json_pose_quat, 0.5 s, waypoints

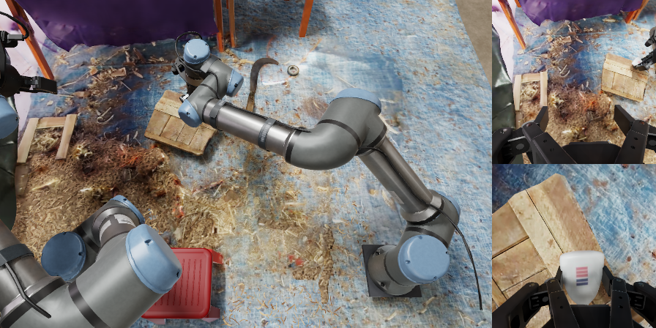R 597 185 129, 13 12 -98, 67 -74 0, 53. L 370 530 477, 48 -1 -88, -1 -100 1, 88. Camera -152 17 1143, 44 -2 -90, 1 -100 2
{"right": {"position": [0.597, 0.185, 0.129], "rotation": [0.032, -0.929, -0.360, -0.084], "gripper": 0.053}, "left": {"position": [0.370, 0.530, 0.477], "rotation": [0.004, 0.969, -0.003, 0.247], "gripper": 0.088}}

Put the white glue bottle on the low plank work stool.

{"right": {"position": [0.508, 0.281, 0.123], "rotation": [0.040, -0.892, -0.443, -0.075], "gripper": 0.014}}
